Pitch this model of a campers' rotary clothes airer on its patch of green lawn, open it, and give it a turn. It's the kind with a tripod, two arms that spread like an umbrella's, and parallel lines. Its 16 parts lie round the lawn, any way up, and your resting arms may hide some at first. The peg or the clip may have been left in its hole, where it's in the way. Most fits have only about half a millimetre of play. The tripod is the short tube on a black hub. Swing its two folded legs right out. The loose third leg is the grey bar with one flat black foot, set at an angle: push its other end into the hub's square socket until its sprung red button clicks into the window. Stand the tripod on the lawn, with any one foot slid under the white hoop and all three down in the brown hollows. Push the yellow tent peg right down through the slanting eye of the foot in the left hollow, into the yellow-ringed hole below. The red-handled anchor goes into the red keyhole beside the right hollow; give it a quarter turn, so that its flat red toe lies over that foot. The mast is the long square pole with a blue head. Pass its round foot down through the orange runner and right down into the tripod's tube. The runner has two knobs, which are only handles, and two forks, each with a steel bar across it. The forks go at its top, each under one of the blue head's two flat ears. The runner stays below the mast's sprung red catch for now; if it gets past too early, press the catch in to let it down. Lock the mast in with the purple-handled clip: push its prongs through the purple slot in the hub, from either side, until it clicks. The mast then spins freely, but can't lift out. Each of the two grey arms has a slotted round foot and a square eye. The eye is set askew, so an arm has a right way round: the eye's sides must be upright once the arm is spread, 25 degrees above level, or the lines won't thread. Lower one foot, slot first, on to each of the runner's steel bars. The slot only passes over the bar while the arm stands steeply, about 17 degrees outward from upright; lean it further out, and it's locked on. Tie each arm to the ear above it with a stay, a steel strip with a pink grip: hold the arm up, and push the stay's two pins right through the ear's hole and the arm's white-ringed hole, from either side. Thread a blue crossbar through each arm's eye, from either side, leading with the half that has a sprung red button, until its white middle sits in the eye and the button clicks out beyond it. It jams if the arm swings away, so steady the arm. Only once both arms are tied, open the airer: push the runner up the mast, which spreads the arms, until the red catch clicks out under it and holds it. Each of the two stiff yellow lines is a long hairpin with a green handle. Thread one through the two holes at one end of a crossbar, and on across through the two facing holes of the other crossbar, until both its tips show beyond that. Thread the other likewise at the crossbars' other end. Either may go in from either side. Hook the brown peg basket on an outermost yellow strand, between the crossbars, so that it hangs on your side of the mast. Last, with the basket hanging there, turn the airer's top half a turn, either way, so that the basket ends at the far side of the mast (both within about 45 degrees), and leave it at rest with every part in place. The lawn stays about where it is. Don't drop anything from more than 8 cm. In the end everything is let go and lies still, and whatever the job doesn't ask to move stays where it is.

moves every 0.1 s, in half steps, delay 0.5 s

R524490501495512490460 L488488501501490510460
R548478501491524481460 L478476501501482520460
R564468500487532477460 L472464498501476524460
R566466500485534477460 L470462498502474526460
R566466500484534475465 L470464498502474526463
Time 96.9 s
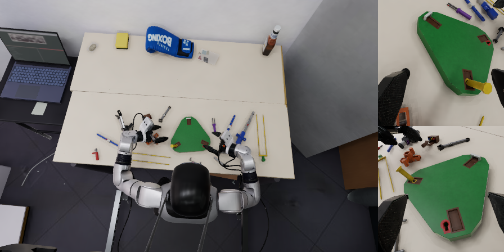C571 R527748315417533545554525581082e571739251 L475751324583547530551460424082e435730267

R568468498484534475482 L468464498500474526478
R572472496484534475500 L468462498500474526500
R574474495482534473500 L466466496500472528500
R546484493487522485500 L476480495499482518500
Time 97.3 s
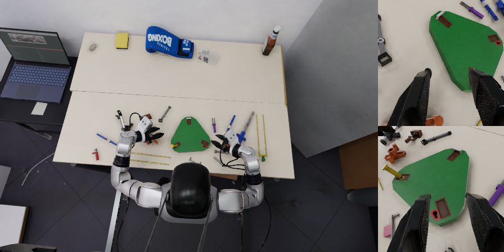C571 R536744316431546555569522569018e574736253 L470747324571557541565468431022e433729267

R532484492487518491500 L485484489497488514500
R532482498491518491500e524452493 L484482497499486512500
R538480498489518489500 L486478495499486512500
R520488499494512496500 L494486496498492506500
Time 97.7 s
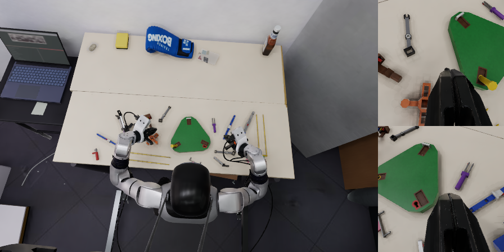C571 R549738317453561564585512550000e577730257 L464740326552567553580482443000e432725269

R514490499494510498500 L496490496496494504500
R518488501496512494500e517450481 L492494497498492506500e483462485
R522488501496512494500e517442477 L490492497498492508500e479454479
R516490503496510496500 L494492500500492504500
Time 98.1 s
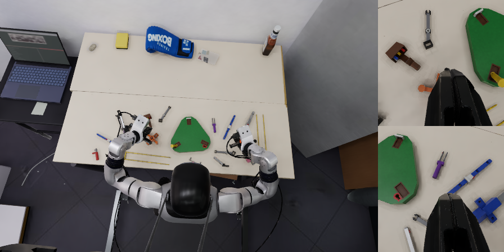C571 R556736316467569564591507540000e582721256 L461737325540572557586491450000e429719269

R512490503498508500500 L502492502500496502500
R516490503498510498500 L498490500500494502500
R520488503498510496500e503454484 L494490500500492504500e491458485
R516490503498508496500e503448482 L494492500500494502500e491456483
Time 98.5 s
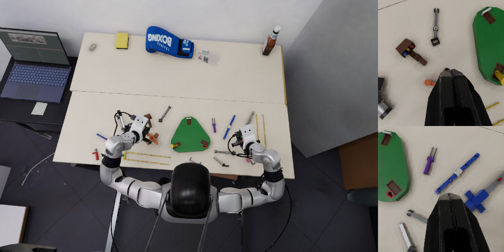C571 R560734316475573564594503533000e585714254 L458735324532575558589497455000e427715268

R508492503 L498496502
R500494504 L504500502
R502494504
R504494504 L498498502
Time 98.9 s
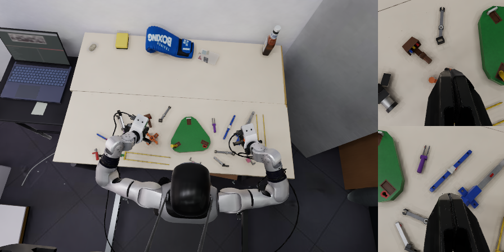C571 R562733316480575563595501530000e586708252 L458733324529575559590499457000e426709266

R504492504 L498496502
R504492504 L496496502
R504492504 L496498502
R506492504 L496498502
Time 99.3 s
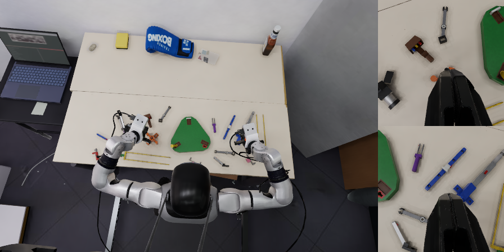C571 R563733316481575563596501528000e587703250 L458734324528576559591499458000e425705264

R504492504 L496496504
R506492504 L498496502
R506492504 L496498502
R506492504 L496498502
R506492504 L496496502
R506492504 L496496504
R506490504 L507514488510508493527
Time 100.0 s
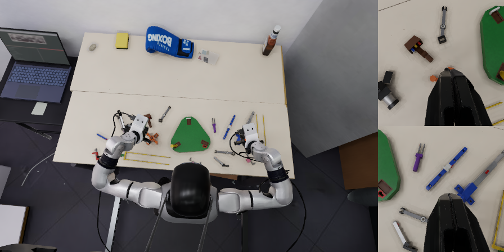C571 R562733316480575563596502528000e587703250 L458733324528575559591499458000e425705264

R506490504 L518532471517518487527
R506492504 L524532466529524482519
R504492504 L523514477539526484500
R504492504 L519518477537526486500
R506492504 L520522475537526488500
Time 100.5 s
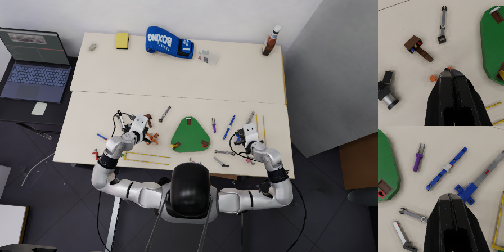C571 R562733316480575563596502528000e587703250 L459736322531576558590497456008e425709262

R504492504 L526528472535528486500
R506490504 L534536470533530486500
R506492504 L536538470529530486500
R506492504 L532540472523526489500
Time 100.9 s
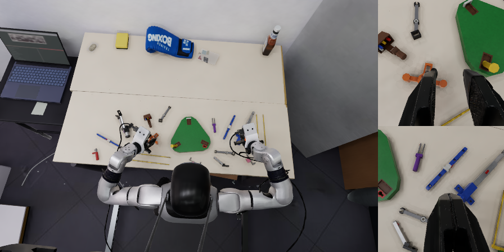C571 R562733316480575563596502528000e587703250 L464744314550562560581490443026e427722250

R504492504e500486494 L526536474519522491500
R506492504e500486494 L525532480514516493500
R506492504 L523526485508512494500
R504492504 L523522487506510496500
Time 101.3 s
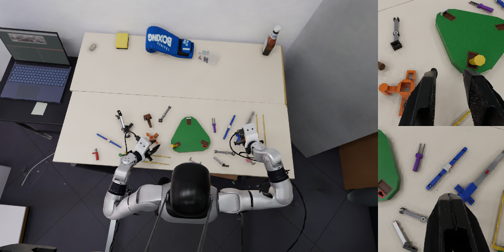C571 R562733316480575563596502528000e587703250 L469750309566543562571493430026e431729237

R504490504 L519518489504508496500
R504490506 L517516491504508496500
R506490506 L515516491502508496500
R504492504 L515516491502506496500
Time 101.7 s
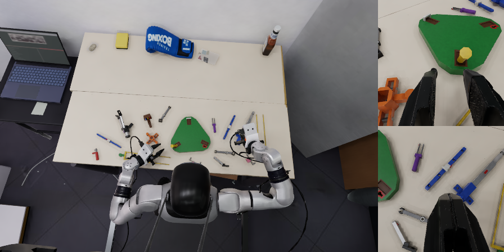C571 R563733315480576562596502528000e586702250 L474755307574533559563498422026e435733234

R506492504 L515516489502506496500
R506492504 L511512491
R506490506 L508508494
R506490506 L506504494
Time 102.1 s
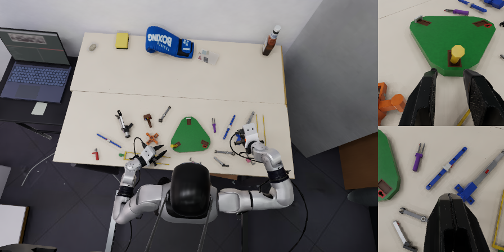C571 R562733316480575563596502528000e586702250 L476757306577530557560499420026e437735234

R506492504 L506502494
R506492504 L506502494
R506492504 L506502494
R506490506 L506502494
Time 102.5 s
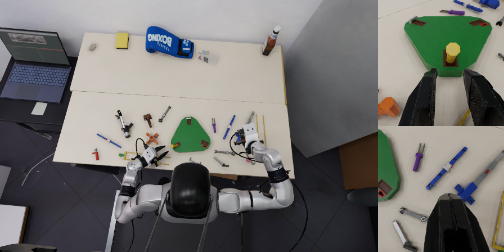C571 R562733316480575563596502528000e586702250 L478759306578528555558499418026e438736235

R506490506 L506502494
R506490506 L504502494
R506492504 L502502496
R506492504
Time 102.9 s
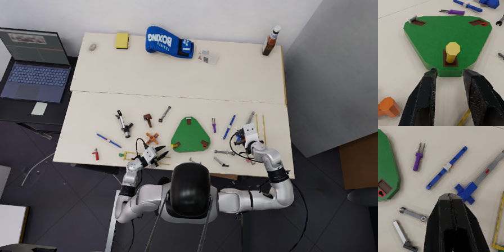C571 R562733315480576562596502528000e586702250 L478759306578528555558499418026e438736235

R506492504
R506490506
R506492504
R506492504
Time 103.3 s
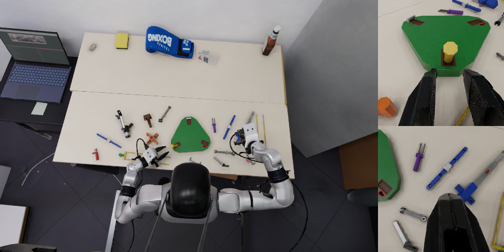C571 R562733316480576562596502528000e586702250 L478759305579528555558499418026e438736235

R504492504
R504490506
R506490506
R506492504
R506492504
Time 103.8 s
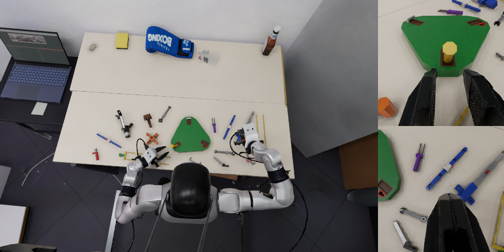C571 R562733315480576562596502528000e586702250 L478759305579528555557499418026e438736235

R506492504 L515506509
R506492504 L525510516
R506492504 L529512520
R506492506 L523514515500500502500
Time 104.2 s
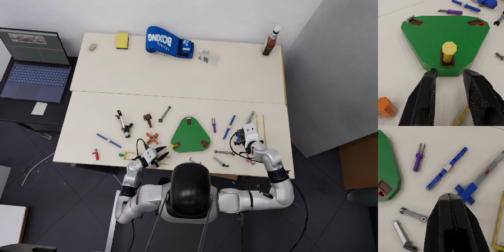C571 R562733316480575563596502528000e586702250 L479759305579528555557499418026e439737235

R506492506 L519512513
R506492504 L515510509
R506492504 L513506509
R506492504 L513506509
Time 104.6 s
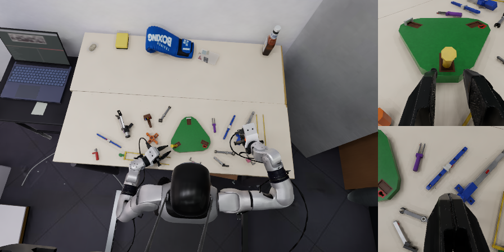C571 R562733316480575563596502528000e586702250 L482760307579527554557499418026e439738237

R506490506 L513506509
R506490506 L515506509
R506490504 L510506507
R506492504 L506504506498500500474
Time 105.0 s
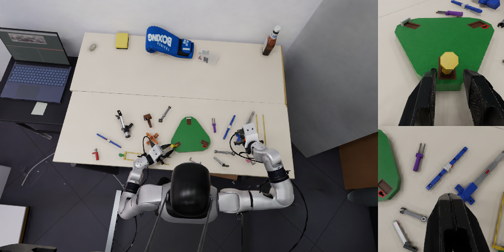C571 R562733315480576562596502528000e586702250 L485761309579527554557500418026e441740239

R506492504 L502502502500500500474
R506490506 L502500502500500500487
R506490506 L502500500500502500491
R506492504 L502500500500502500491
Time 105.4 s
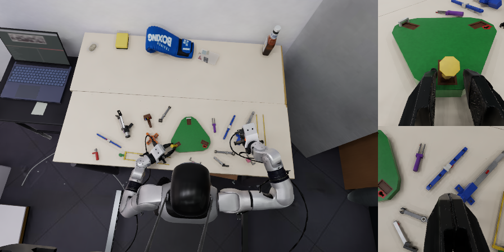C571 R562733316480575563596502528000e586702250 L487762310579527554557500418026e441741240

R506492504 L502500500500502500491
R506492504
R506490506
R506490506
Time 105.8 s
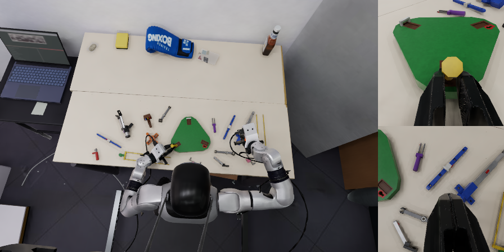C571 R562733316480575563596502528000e586702250 L487763310579527555557500418010e442741241

R506490506
R506492504
R506492504
R504492504
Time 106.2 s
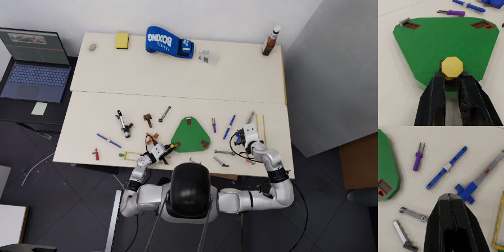C571 R562733315480576562596502528000e586702250 L487763310579527555557500418010e442741241

R504490506
R504492506
R506492504
R506492504
R506490504
R506490506
R506490506
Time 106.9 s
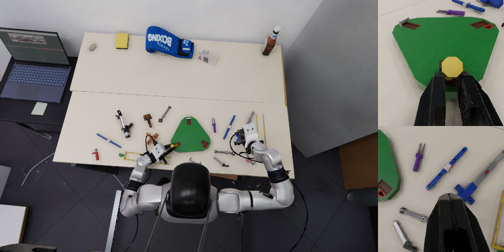C571 R562733316480575563596502528000e586702250 L487763311579527554557500418010e442741241

R506490506 L500496498
R506492504 L498492498
R506492504 L496484496
R506492504 L492478495
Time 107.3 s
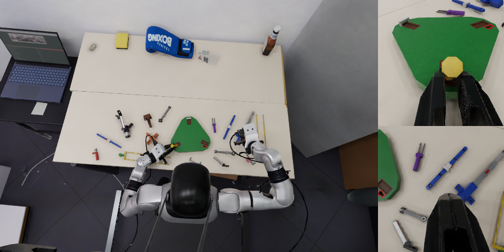C571 R562733315480576562596502528000e586702250 L487763311579527554557500418010e442741241

R506492504 L487468491
R506492504 L483462489
R506492504 L488470493
R506492504 L492482498
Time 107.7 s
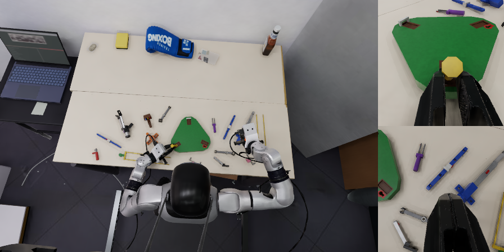C571 R562733316480575563596502528000e586701250 L487762310579528554557500418010e441740241

R506490506 L494490502
R506490506 L494494502
R506492504 L494494502
R506494504 L494494500
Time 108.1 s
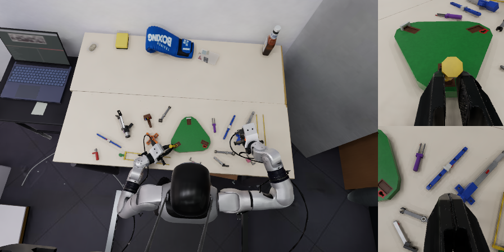C571 R562733315480575562596502528000e586701250 L485758308580528553556499417010e439739239

R506492504 L494494500
R506490506 L494494502
R506490506 L494494502
R506490506 L494494502
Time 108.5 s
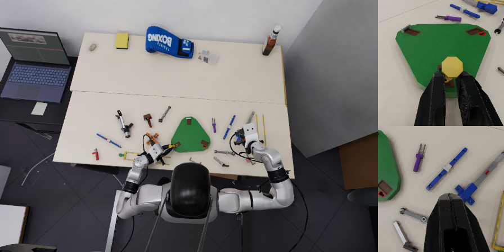C571 R562733316480575563596502528000e586701250 L485757308580528554556499417010e439738239

R506492504 L494494502
R506492504 L494494502
R506492504 L494494502
R504494504 L494494502
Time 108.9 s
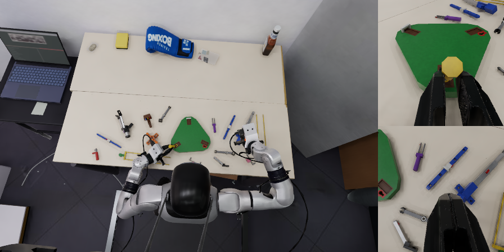C571 R562733316480575563596502528000e586701250 L485757308580528553556499417010e439738239

R504494504 L496496502
R504496504 L498496502
R504496502
R504494502
R504494504
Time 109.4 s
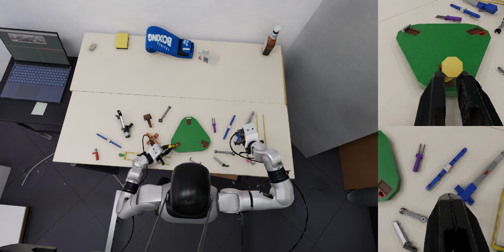C571 R562733316480575563596501528000e586701250 L485757308579528554556499417010e439738239

R504494504
R504494504
R504496502
R504496502
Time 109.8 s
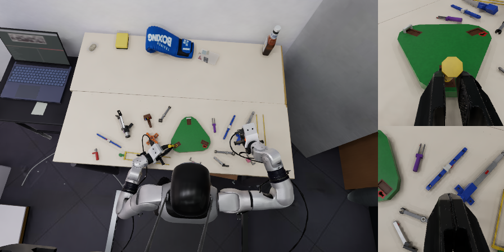C571 R562733316480575563596501528000e586701250 L484757309579528554556499417010e438738239

R504494502 L502482500507504510491
R504494504 L504464500513510519491
R504494504 L510462503520516529491
R504494504 L517466509522518531491
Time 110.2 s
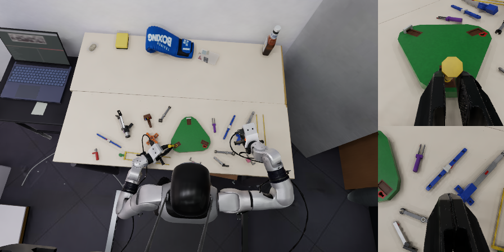C571 R562733316480575563596501528000e586701250 L484756309579528554556499417010e438737239

R504494504 L517478513524518535491
R504494502 L519488511522518535491
R506494504 L517498511524518535491
R504494504 L515500511524518533491
R504494504 L513506511526518532491
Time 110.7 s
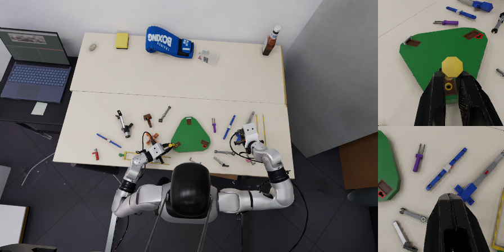C571 R562733316480575563596501528000e586701250 L486750309580533550548516414010e434735243

R506496502 L513506509528518532491
R506494502 L511510509528518532491
R504494504 L511510511528518532491
R504494504 L509512513530520532491
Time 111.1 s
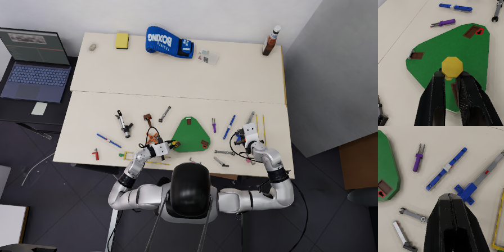C571 R562733316480575563596501528000e586701250 L489747311579541546532537413010e432732249

R504496504 L507514514530520532491
R504496502 L503516514528518532491
R504496502 L501514514528518532491
R504494504 L499514516530518532491
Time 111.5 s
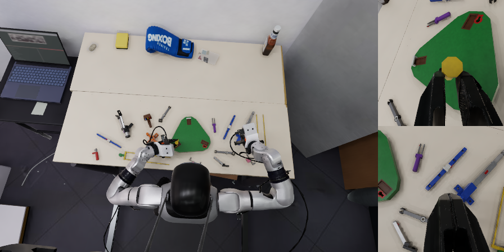C571 R562733316480575563596501528000e586701250 L492748312576548544512556418010e431730255

R504494504 L497512516530520532491
R504494504 L497512516530520532491
R504496502 L495510516530520532491e503496518
R504496502 L495510516530520532491
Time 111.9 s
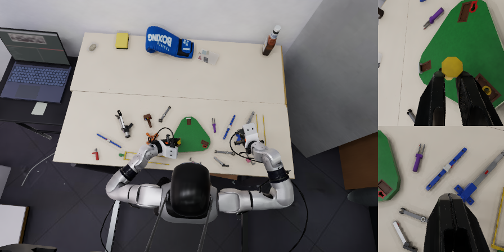C571 R562733316480575563596501528000e586701250 L494749314573554543490570429010e430728259

R504496504 L493508518530520532491
R504494504 L491506519530522532491
R504494504 L487508517530522530491
R504494502 L487508517530522530491
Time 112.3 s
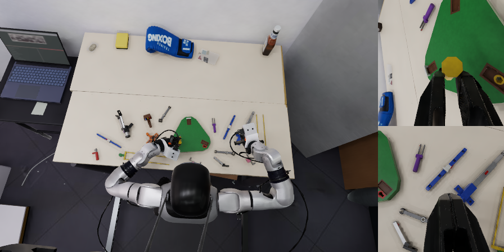C571 R562733316480575563596501528000e586701250 L494751315568559543468577445010e430726263

R504496502 L487506519530522530491
R504494502 L485504521530522530491
R504494504 L483504519530522530491
R504494502 L481504519528522530491
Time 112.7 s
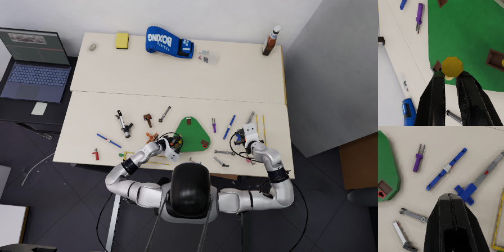C571 R562733316480575563596501528000e586701250 L494752317564563544448578465010e430724266

R504494504 L481504521528522532491
R504494504 L477504521528522532491
R504494504 L475504522528522532491
R504496502 L473504522528522530491
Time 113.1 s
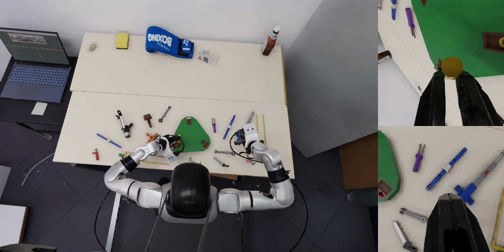C571 R562733316480575563596501528000e586701250 L492753318560566545431571488010e430721268

R504496502 L473502522528524530491
R504494504 L471504522526524532491
R502494504 L469504524526524534491
R504494504 L467506524526522534491
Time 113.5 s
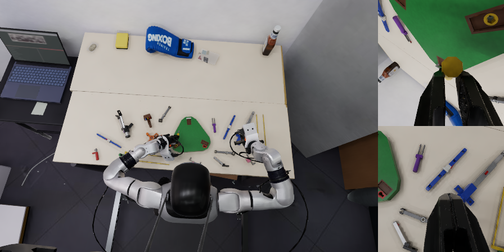C571 R562733316480575563596501528000e586701250 L490754320555569546419558510010e429718270

R504496502 L463508524526522534491
R504496502 L461512524524522535491
R504494502 L460514527524520533491
R504494504 L469510524517512523491
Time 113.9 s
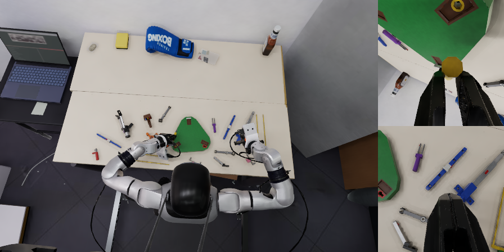C571 R562733316480575563596501528000e586701250 L486755322550572548414540531010e429716271

R504494502 L475510522513506517491
R504494502 L481512519511504513491
R504494504 L483512519511504511491
R504496504 L485510519510504507491
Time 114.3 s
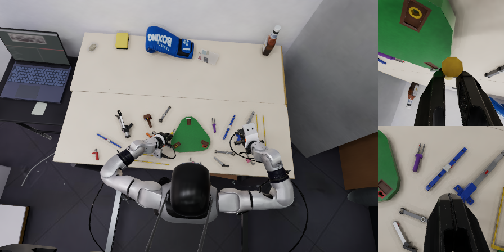C571 R562733316480575563596501528000e586701250 L481758323544575550415518549010e429714271

R504496502 L485510517508502507491
R504496502 L487508519508502507491
R504494502 L487508517508502507491
R504494504 L489504519508500505491
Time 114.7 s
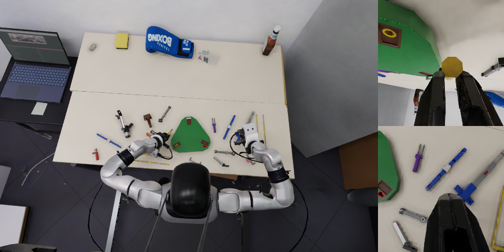C571 R562733316480575563596501528000e586701250 L479761324540576551416508554010e429714271

R504494504 L491498517508500503491
R504494504 L493496516506498502491
R504494502 L493494514506498500491
R504496502 L493494514506496500491
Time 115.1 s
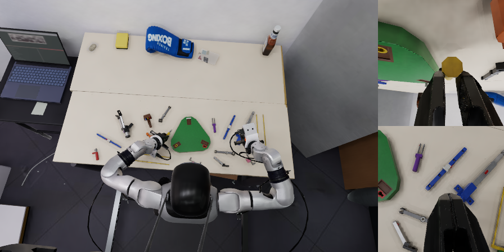C571 R562733316481575563596501528000e586701250 L477764324539577551418504557010e429714271

R504494504 L495492514506496500491
R504494504 L493492516506498502491
R504494502 L495492514
R504496502 L495492516
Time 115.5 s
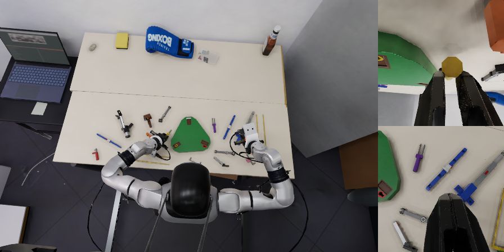C571 R562733316480575563596501528000e586701250 L477765325539577552418502558010e429715271

R504494504 L495490516506498502491
R504494504 L495490516
R504496502 L493492514
R504496502 L495492514
